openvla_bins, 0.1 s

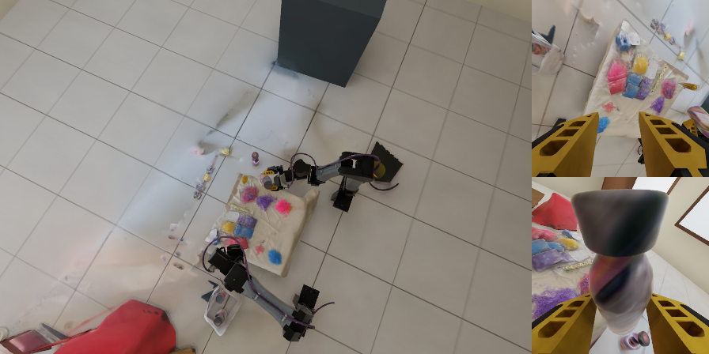R 3 15 1191, -97 19 12, -21 -94 -25, 55. L -130 327 1053, -12 -3 99, -5 -100 -3, 45. Camera 1285, 1 -25 -97

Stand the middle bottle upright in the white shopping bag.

125 133 125 129 127 128 40 131 123 126 130 127 129 124
